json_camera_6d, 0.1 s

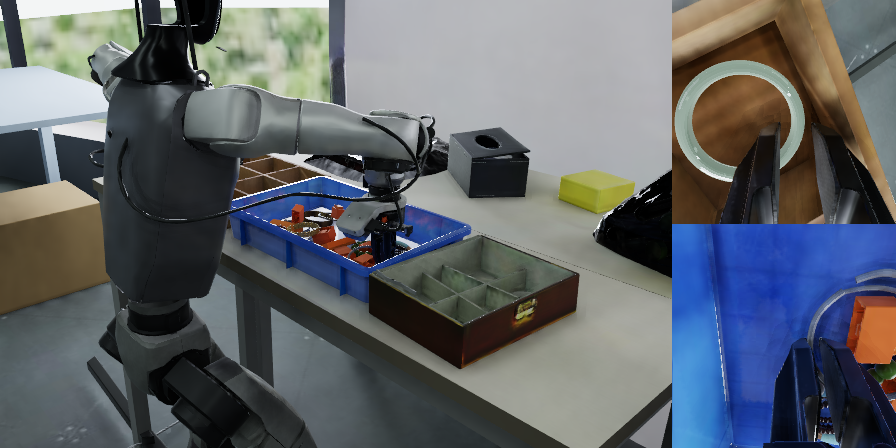R 76 61 1020, 1 94 35, -75 -23 62, 5. L -255 -33 1220, -11 99 4, -94 -9 -32, 16. Camera 454, 0 -93 -37
{"right": {"position": [0.076, 0.061, 1.020], "rotation": [-0.659, 0.267, -0.703, -0.752, -0.227, 0.619], "gripper": 0.005}, "left": {"position": [-0.255, -0.033, 1.220], "rotation": [0.310, 0.073, -0.948, -0.944, -0.090, -0.316], "gripper": 0.016}}

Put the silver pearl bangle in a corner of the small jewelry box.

{"right": {"position": [0.072, 0.059, 1.021], "rotation": [-0.659, 0.263, -0.705, -0.752, -0.235, 0.616], "gripper": 0.000}, "left": {"position": [-0.255, -0.035, 1.220], "rotation": [0.310, 0.073, -0.948, -0.944, -0.093, -0.316], "gripper": 0.016}}
